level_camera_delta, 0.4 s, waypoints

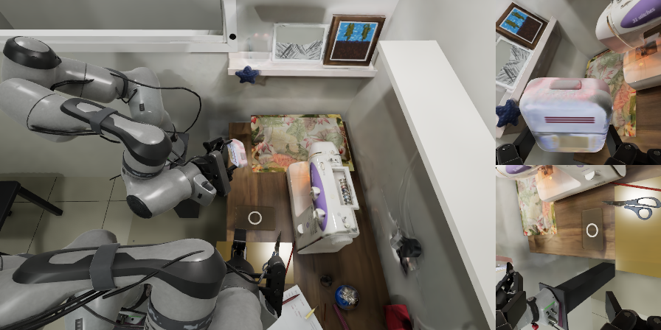R -24 696 157, -1 77 64, -8 63 -77, 88. L -47 724 462, 59 43 69, 21 74 -64, 80. Camera 1064, 0 86 50, 100 0 0

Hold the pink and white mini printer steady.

R505503539522494517500 L488518448511526515460
